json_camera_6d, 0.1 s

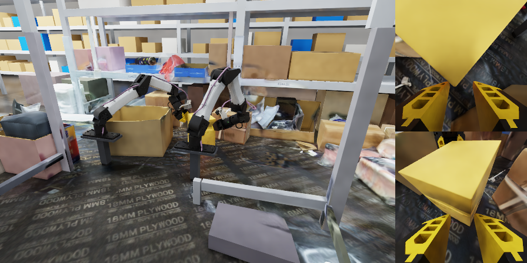R 115 -28 1364, -68 27 68, 65 -21 73, 41. L -81 -78 1484, 53 85 -8, -50 24 -83, 40. Camera 665, 0 -92 -38
{"right": {"position": [0.115, -0.028, 1.364], "rotation": [-0.340, -0.940, 0.038, 0.650, -0.206, 0.732], "gripper": 0.041}, "left": {"position": [-0.081, -0.078, 1.484], "rotation": [0.684, -0.479, -0.550, -0.502, 0.237, -0.832], "gripper": 0.040}}

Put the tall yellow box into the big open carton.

{"right": {"position": [0.113, -0.017, 1.373], "rotation": [-0.358, -0.934, -0.018, 0.643, -0.260, 0.720], "gripper": 0.032}, "left": {"position": [-0.076, -0.055, 1.493], "rotation": [0.695, -0.477, -0.539, -0.486, 0.241, -0.840], "gripper": 0.032}}
